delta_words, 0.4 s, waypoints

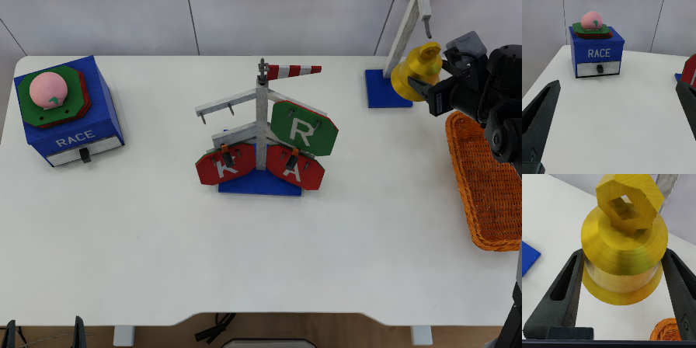R 291 796 500, -43 51 74, 87 0 50, 63. L -317 810 74, -6 -5 100, 100 -8 6, 97. Camera 1035, 0 93 36, 100 0 0

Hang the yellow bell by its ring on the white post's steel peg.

R right 2 up 5 away 15 tipaway 1 close 41
